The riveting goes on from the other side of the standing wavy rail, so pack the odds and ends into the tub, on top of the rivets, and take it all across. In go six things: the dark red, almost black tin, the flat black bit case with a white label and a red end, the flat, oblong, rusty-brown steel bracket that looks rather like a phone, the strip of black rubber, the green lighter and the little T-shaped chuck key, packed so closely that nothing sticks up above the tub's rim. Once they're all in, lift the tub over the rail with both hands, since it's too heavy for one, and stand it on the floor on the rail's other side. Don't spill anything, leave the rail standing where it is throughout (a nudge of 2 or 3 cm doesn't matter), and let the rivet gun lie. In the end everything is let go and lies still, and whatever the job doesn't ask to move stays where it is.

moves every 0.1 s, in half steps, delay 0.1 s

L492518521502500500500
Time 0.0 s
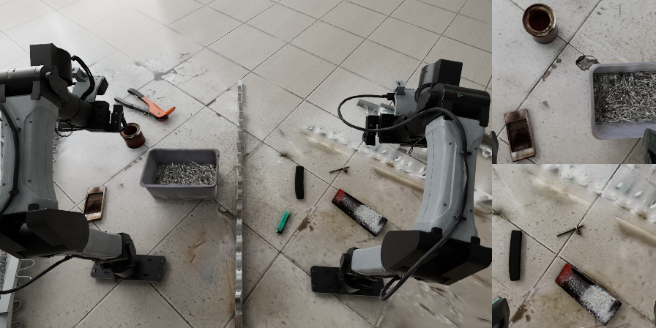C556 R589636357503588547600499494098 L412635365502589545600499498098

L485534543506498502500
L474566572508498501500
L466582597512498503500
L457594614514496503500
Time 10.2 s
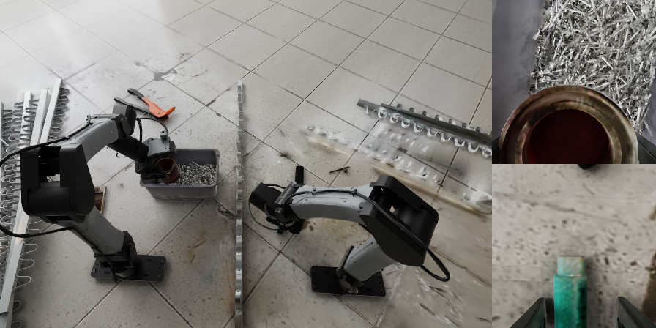C556 R535709332517594530589498455048 L438689368550586510520500402074

R491502509502500506500 L500512498
R491502509 L500512498
R494502504 L500512498
L500512498
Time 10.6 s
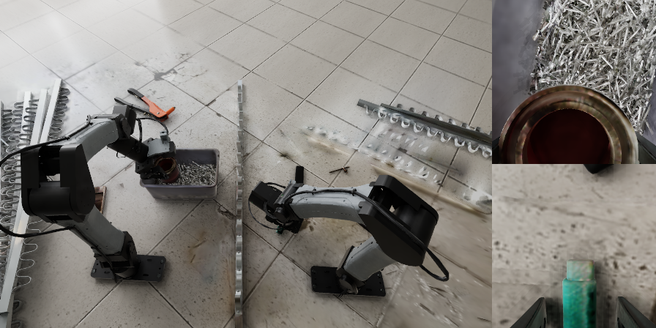C556 R534709333515594531589500455048 L438689368550586510518501402074

L498510498
L498510498
L500510498
L500510498
L500510498
L498510498
L498510498
L498510498
L500510498
R498502500500500502460 L500510498496500502514
R498502500498500502460 L498510498496500502508
R498502498498500502472 L498510498496500502506
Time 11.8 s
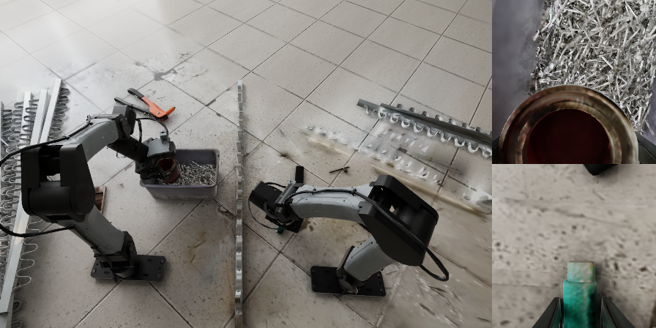C556 R534709334515594532589500455028 L438689368550586510518501402074

R500502496498500500481
R500502496498502500481 L498496496
R502502496498502500481 L498496496
R500502496 L496496496
R500502496 L496496498
R502502496 L496496500
R502502496 L485474493
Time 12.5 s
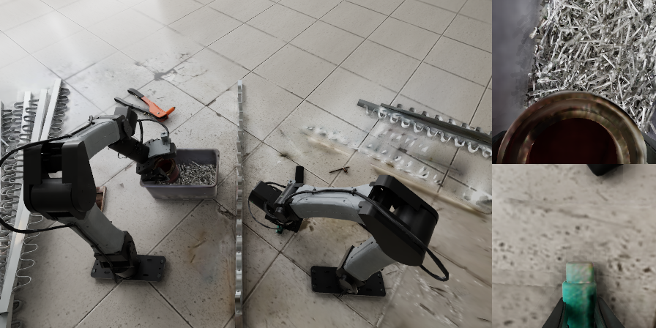C556 R534709334515594532589501455019 L438691368550586509517500402081

R500502496 L473452486496498502500
R502484496498496498490 L460428481
R504466494498490498490 L454410482
R502444494500460496490 L438398477498492502500
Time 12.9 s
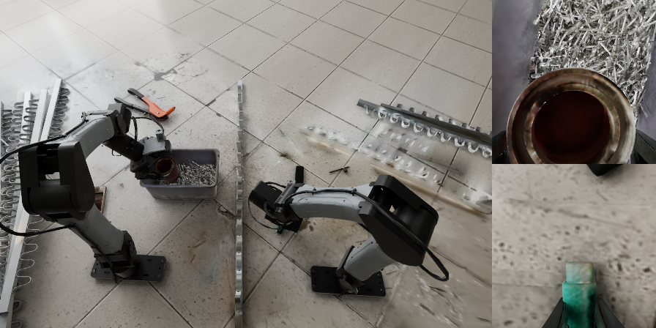C556 R534709334515594532590501455019 L433686367548588508521498402081

R498424498504432494490 L423392470496484502500
R470404520510400495490 L402428458487454509500
R449400534511380493490 L393468446479430516500
R412404555513374491490 L390512435470408520500
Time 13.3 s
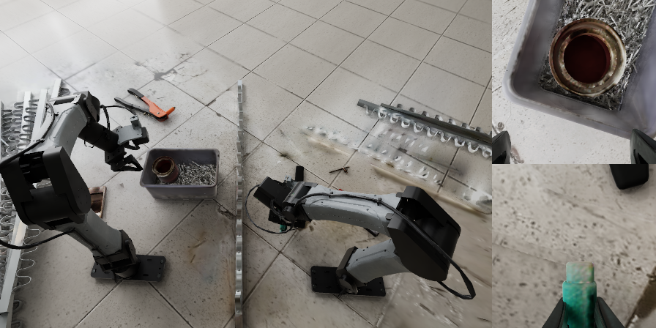C556 R532701333505594534599501484019 L418674366541590514537498407081

R381402572518374495490 L388538433466392521500
R364406579520376496490 L383552437464382523500
R360412581518378499490 L375552446468378527500
R362412579518378501490 L374548454470378528500
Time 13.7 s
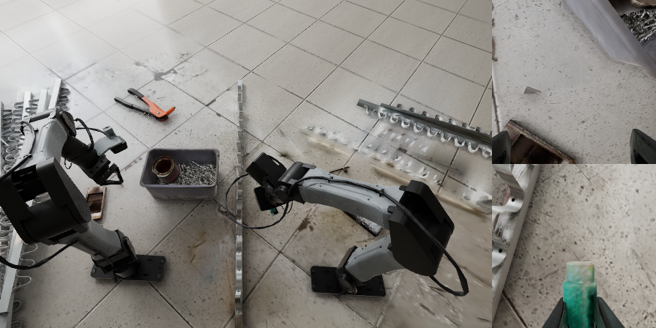C556 R517689343486593535591498541019 L401680353523597511580488441081

R360408577518378503490 L374546456472378530500
R363408571520380502490 L397540466476396526500
R365410565518380501490 L417538471480412520500
R380424556518390501490 L451526486489444511500
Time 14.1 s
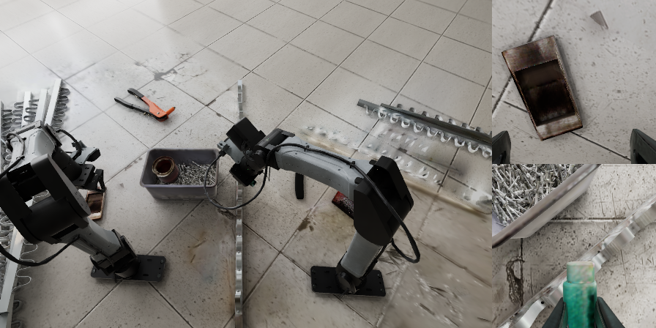C556 R495678358467590528557495582019 L384687346504600502600496496081

R396436548518400501490 L472512496496468506500
R434480523514424499490 L488504503500486504500
R461512509510446499490 L494504504502494502500
R486516495506466500490 L496502506
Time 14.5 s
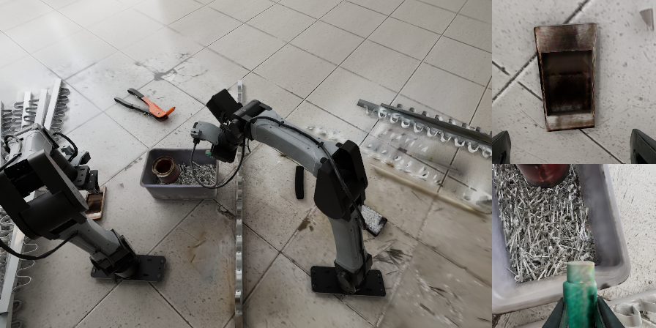C556 R479673368457588518517489598019 L379689344500600498599500514081

R492502495504480502490 L498502506
R492488499504488504490 L500502506
R492484501504492506490 L500502504
R492484501504494506490
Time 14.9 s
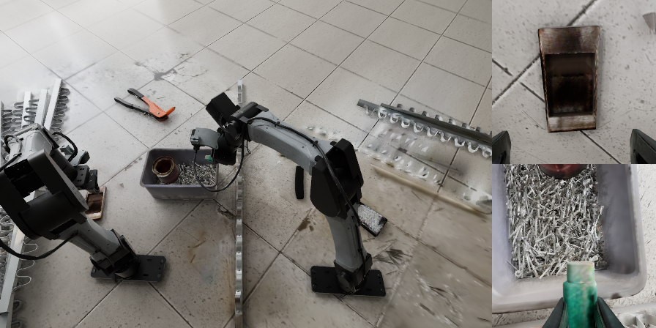C556 R478676368457589514508489599019 L379689344499600499599501515081

R492484501504496506490
R492484501504496504490
R494486500
R496486500
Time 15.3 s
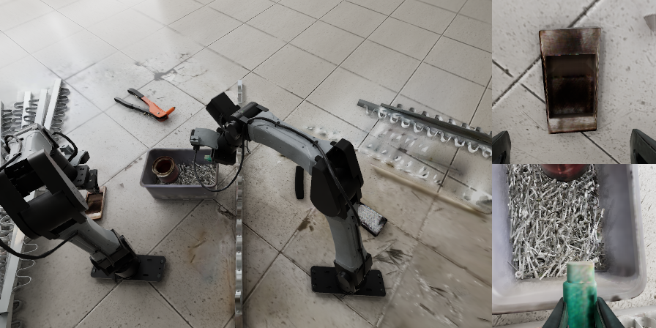C556 R478676367456589513506488599019 L379689345499600499599501515081

R496486500
R496486502
R496488502
R496488502
R496490500
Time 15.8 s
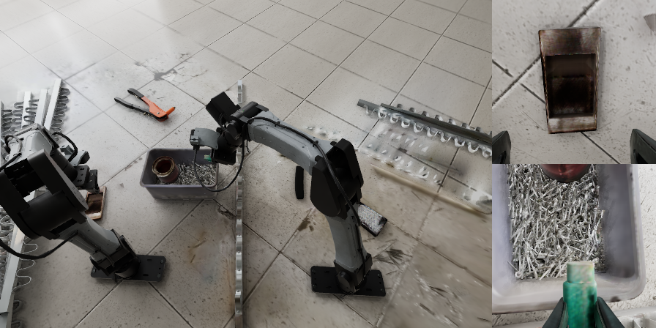C556 R478676368456589513505488599019 L379689344499600499599501515081

R498492500
R498492500
R500494500
R500494500
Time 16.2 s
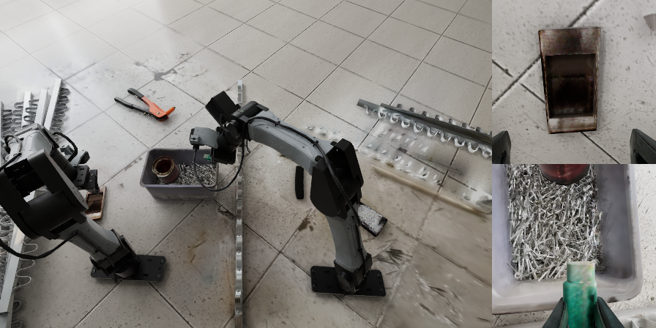C556 R477675368455588514506487599019 L379689344499600499599501515081

hold
hold
R478504498 L496530502502500500500
R454510498 L492560505504500502500
R432522497 L492588505
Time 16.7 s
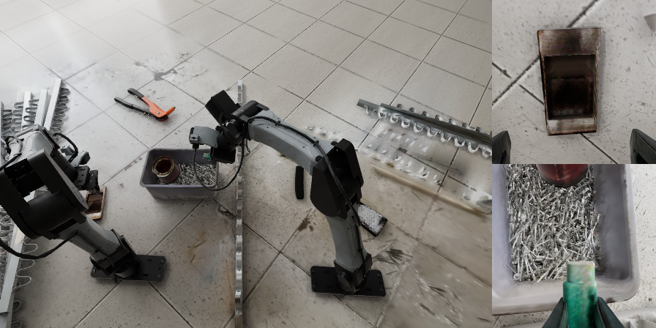C556 R476673368454588515506486599019 L379691344500600499599500515081

R419548492496504494490 L491594509
R431582491489506487490 L487576515506502506500
R448596496487508483490 L485556517506502506500
R472602500486508479490 L483528519509500507500
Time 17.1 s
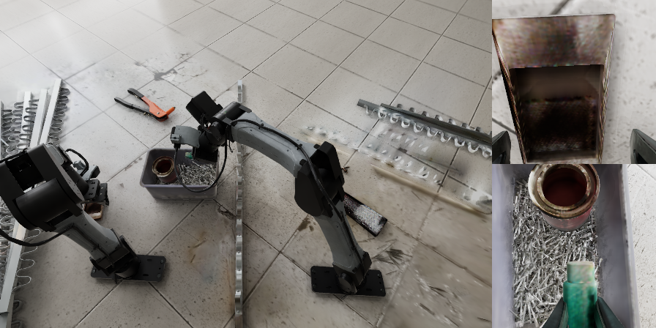C556 R463674367451586515504485599019 L380706342502600496599498515081

R488602501486508477490 L487510515507500507500
R498604498486506477490 L491502513506500506500
R502606496486506477490 L491502511504500506500
R502606494488504477490 L491502511504500506500
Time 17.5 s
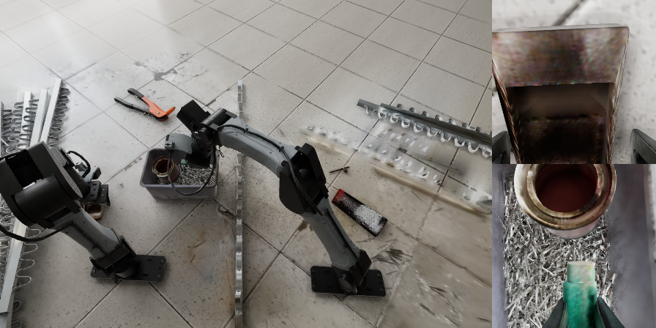C556 R459684368456589511505490599019 L380709343502600497599499515081

R500606496490504479490 L491502511504500506500
R502598494490504481490 L491502511504500506500
R506592494493504483490 L491502511504500506500
R508570495495504486490 L491502511504500506500
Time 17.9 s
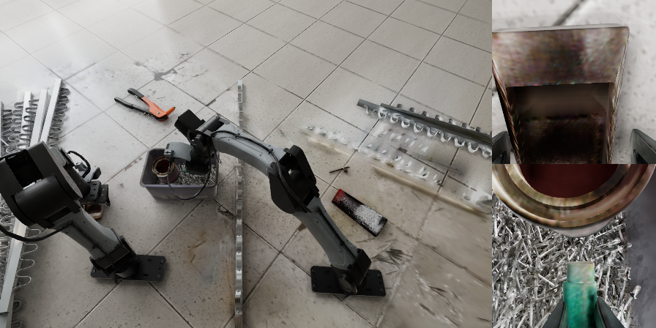C556 R458695368461592508505494600019 L380709343502600497599499515081

R506554498497504490490 L491502511504500504500
R508548495497502490490 L491502509504500504500
R509550493497502488490 L494500506
R511550493495502488490
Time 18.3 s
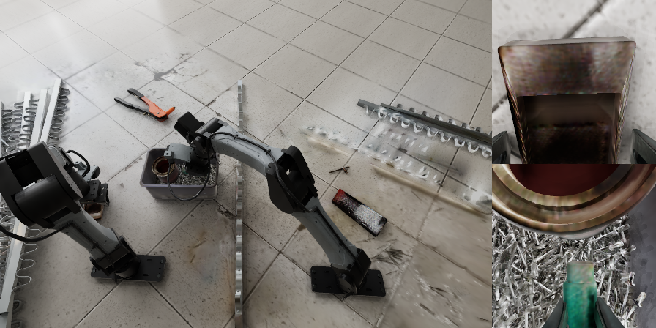C556 R457696368461592508505493600019 L379709344500600499599500515081

R511550493495502488490
R509548493495502488490
R509540493495502490490
R506522496498502494490
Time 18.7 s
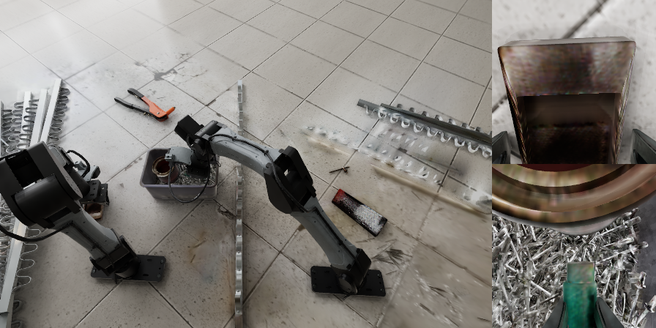C556 R458700368464593507505494600019 L379709344500600499599500515081

R506514496
R506514494
R506516494
R506516494
R506516494
R506516494
R506516494
R506516494
R506516494
R506516494
R506516494498500496514 L500500500500500500460
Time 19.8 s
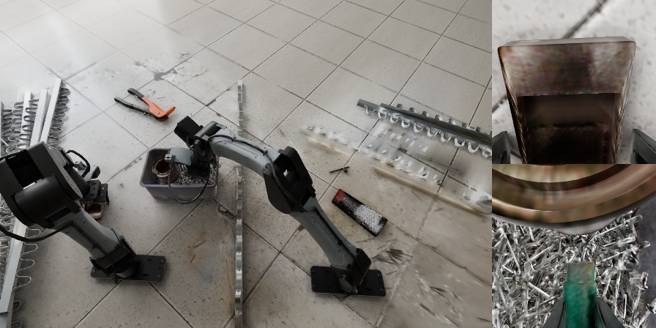C556 R458700368464593508506494600019 L379709344500600499599500515081

R506514494498500496509 L500500500500500500460
R506514494498500496507 L502500498500500500460
R504508496 L502500496498500500460
R504506498 L502500496498500500460
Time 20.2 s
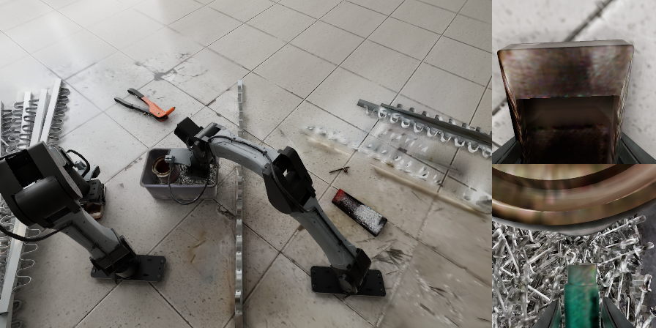C556 R458701368464593508506494600028 L379709344500600500599500515057

R504506498 L502500496498500500460
R504506498 L500500496
R504506498 L500500496
R504506498 L500500496
R504476498500500502500
R504446498505500508500 L502500496
R504410498509500513500 L506470494500508498490
R504374498512500519500 L511440489500516496490
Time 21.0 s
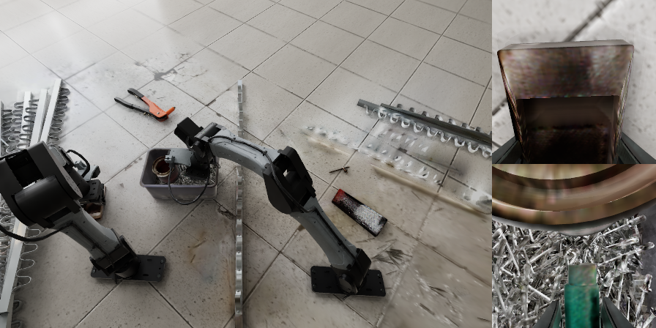C556 R458701368464593508506494600028 L379709344500600500599500515057

R504354500514500521500 L526390496507544493490
R500342504516502523500 L540348503517570493490
R514336503516512519500 L577336512523592490490
R532338499511522513500 L612348515523606484490
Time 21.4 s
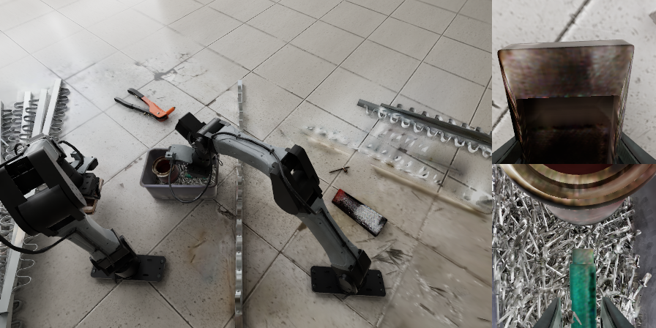C556 R460694366463593509506493600028 L379698346500600503600500501057

R574342492507532509500 L654386520516608479490
R607344485507540509500 L672414522512604475490
R639374477507538511500 L683436526512596475490
R653406482507534513500 L681442528514588475490
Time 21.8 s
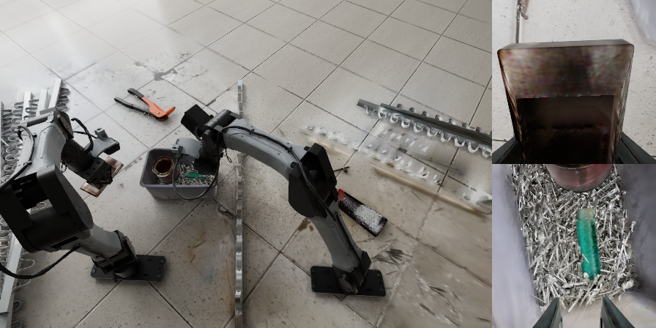C556 R472681361468594512519494598028 L399678353510599512583498444057

R657438487509530513500 L677442530516582475490
R648454492509526515500 L675440532516578475490
R640458491511524515500 L671442534514576475490
R638458489513520517500 L671448534510576475490
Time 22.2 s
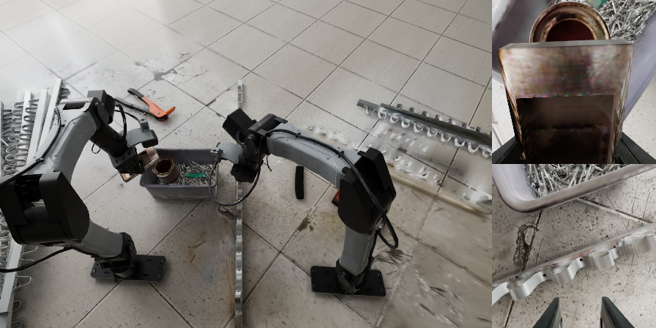C556 R501680353475596511534498594028 L427671361525596511549497413057

R637458487513518517500 L657458532510572477490
R637464483513514515500 L645464529510568479490
R637468481513512513500 L601496512507548483490
R637474477511510513500 L566522503505532486490
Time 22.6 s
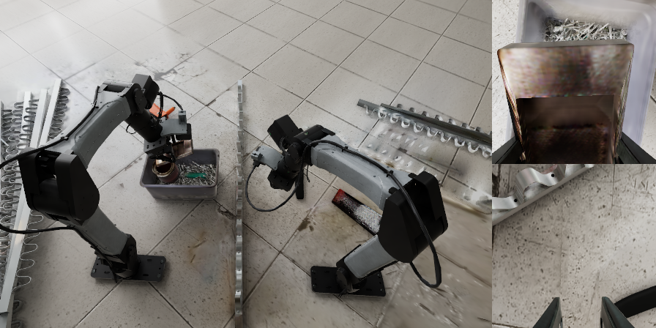C556 R527681349477596514548499588028 L451668368535594504513499401057

R640478471509510511500 L531520491501518490490
R642482469509508509500 L517510493501510492490
R642486465509504507500 L512496495501506492490
R639488463508502505500 L509492493501504492490
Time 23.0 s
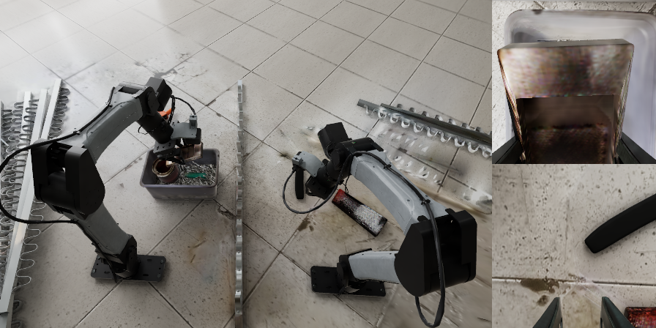C556 R554683344478596516560501580028 L456671369537593501504500400057

R639490463508500503500 L509494489499504492490
R640492465510498501500 L509494487499504492490
R640494465510496499500 L507494487498504494490
R638496467510494497500 L505492492
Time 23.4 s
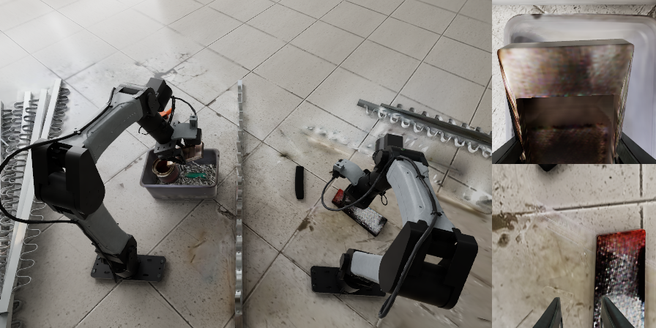C556 R581685337480597516570503571028 L456672368539592500502499400057

R612496475510490497500 L504490496
R591486487514488495500 L502490496
R554472504517486493500 L500492498
R529468512517486493500 L500492498
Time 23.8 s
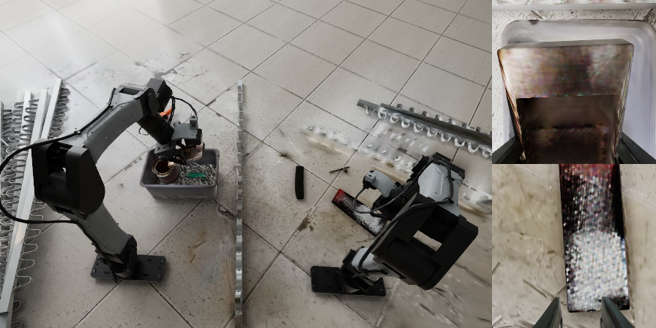C556 R599689331480597513573506568028 L457672368540592500502499400057

R511468515516488495500 L498492500
R509468515514494495500 L498492500
R509468513514496495500 L500492500
R509468513514498495500 L500494502
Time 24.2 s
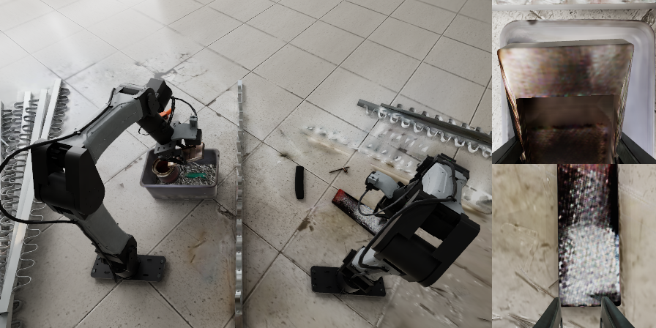C556 R600689331480597514569504572028 L457671367540592499501499400057

R505472512512498497500 L500496502
R501480508510500497500
R498488504
R498494500
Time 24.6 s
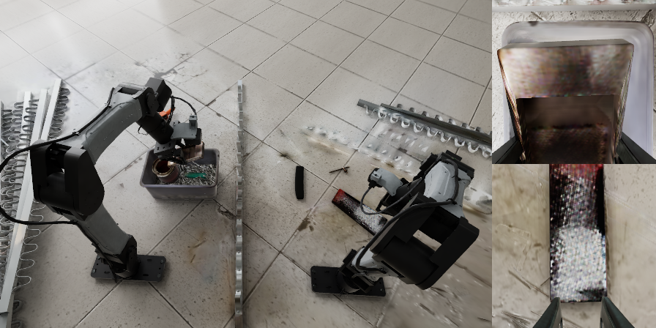C556 R601686332482597518568499573028 L457671367540592500501499400057

hold
hold
hold
hold
R506526502500500500540 L523516506503500492490
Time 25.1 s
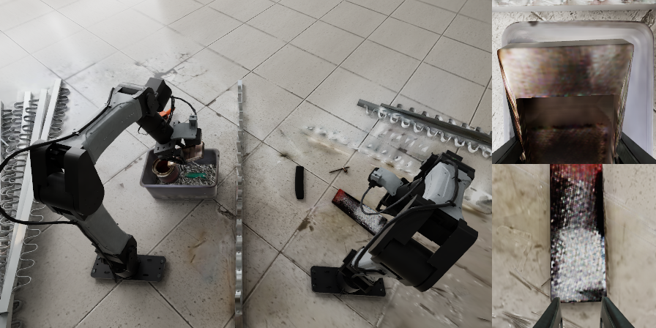C556 R601685332481596519569499573028 L457671367540592500501499400057

R510552503502500498540 L545532508505502486490
R510580503502498498540 L539566505503502486490
R510596503502498498527 L520594504501500488490
R507600511502498498518 L502602506500498496490
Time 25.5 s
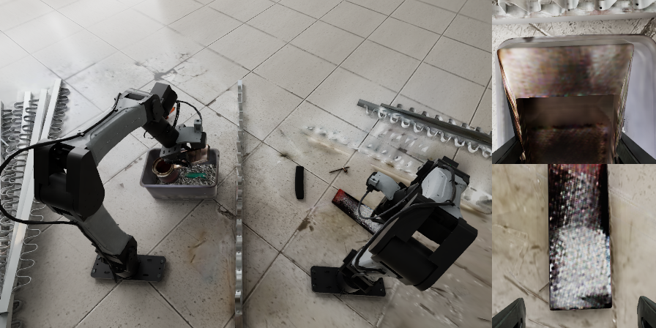C556 R601692331481596519569499573082 L461676367544590500499500400057

R504598520504498496500 L499600508500498502490
R498584520 L499580512502498520490
R493570519502500498500 L497574510499496538490
R497544516 L496568506498496554490
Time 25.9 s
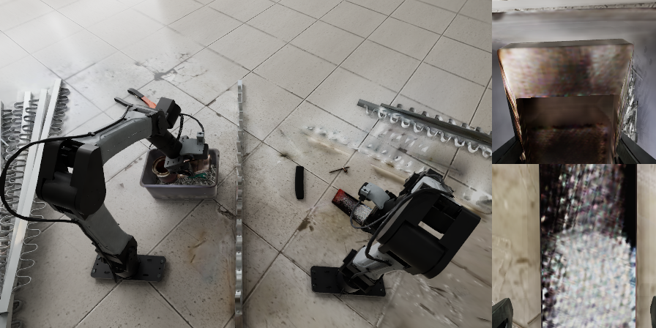C556 R600705331480596518568501573093 L461687367541591500499501400057

R501528514 L492562505499494560490
R501516508 L489552509499492560490
R496514502 L489548509498490556490
R492516499 L490540505497492540490
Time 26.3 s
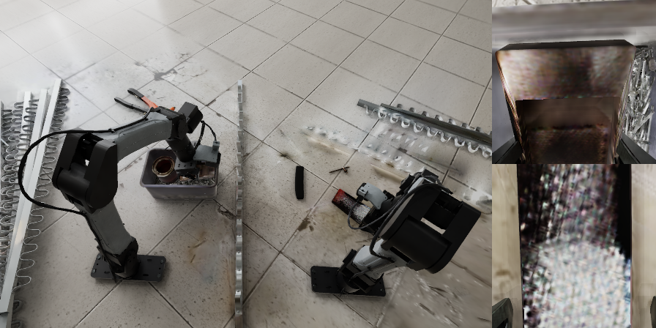C556 R601708333482596520569498573093 L463693367517599501498501400057

R492516499 L492534503498494524490
R492514497 L494528500497494512490
R496508498 L494524500497496508490
L494524500496496506490
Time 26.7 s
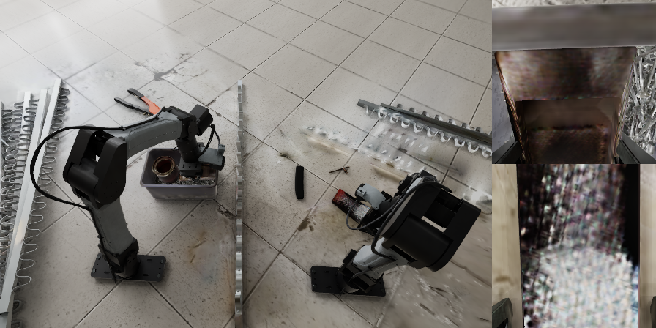C556 R600709333481596519569499573093 L463695367506600501499501400057

L494524500496496506490
L496520502498498506490
L496512500
L496506500
